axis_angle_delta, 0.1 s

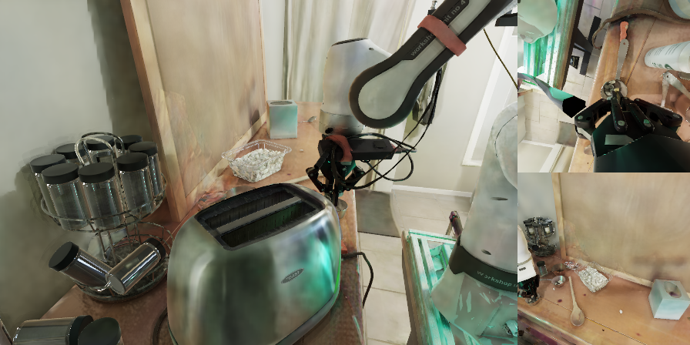R 291 -118 36, 0 0 -100, 94 35 0, 8. Camera 262 518 405, 28 -86 -43, -95 -31 -2

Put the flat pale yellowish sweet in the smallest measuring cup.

position: -0.8 0.5 -0.4; rotation: -0.07 0.02 1.00 0.9; gripper: 2.4
